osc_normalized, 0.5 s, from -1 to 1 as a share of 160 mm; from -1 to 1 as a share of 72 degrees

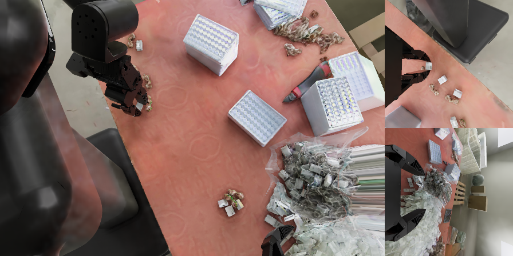R 367 -339 188, 79 21 -57, 25 -97 0, 94. L 175 136 38, 11 -14 -98, 77 64 -1, 23. Camera 167 -207 952, 12 24 -96, 90 -44 0

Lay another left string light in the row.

[0.000, 0.000, 0.000, 0.000, 0.000, 0.000, -1.00, 0.007, 0.005, -0.071, 0.001, -0.002, 0.003, 0.27]
